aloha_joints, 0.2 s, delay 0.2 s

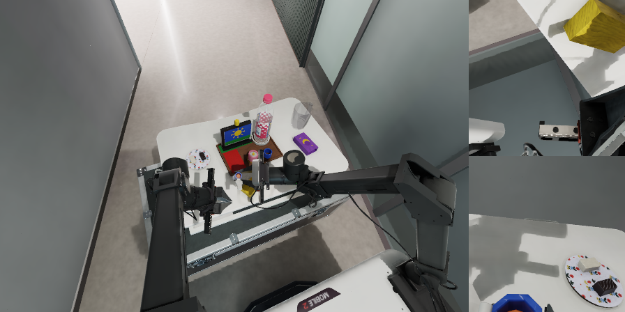R joints 32 124 70 42 -30 -28, 441 79 111, 44 88 -19, 86 -36 35, 22. L joints -7 109 92 -68 42 -69, 360 141 136, -4 -68 -74, 88 -38 30, 0. Camera 142 209 709, 52 -20 -83, -37 -93 0
[-0.128, 1.897, 1.602, -1.182, 0.730, -1.199, 0.00, 0.561, 2.157, 1.221, 0.735, -0.518, -0.489, 0.25]

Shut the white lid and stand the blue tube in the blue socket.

[-0.135, 1.955, 1.650, -1.151, 0.751, -1.211, 0.00, 0.562, 2.171, 1.223, 0.729, -0.524, -0.485, 0.00]
